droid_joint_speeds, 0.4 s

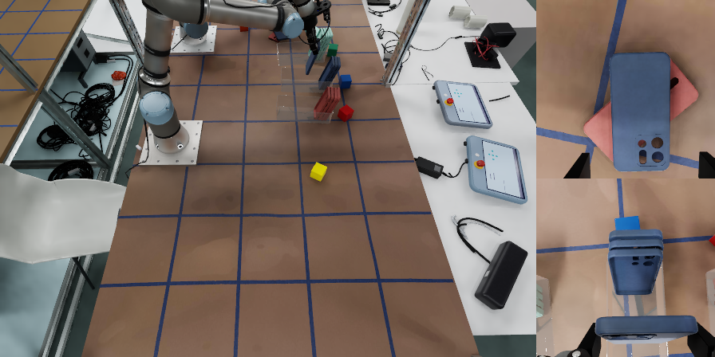R joints 112 -67 87 -130 -99 23, 637 -19 216, 36 -1 -93, -5 -100 -1, 73. L joints -67 -99 -118 -53 90 99, 496 438 101, 0 0 -100, -97 -24 0, 88. Camera 431 -1136 1006, -1 50 -87, 100 -1 -1

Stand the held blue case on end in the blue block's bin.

[-0.07, 0.32, -0.16, -0.15, 0.02, -0.04, 0.43, -0.12, -0.23, -0.12, 0.35, 0.00, -0.12, 0.00]
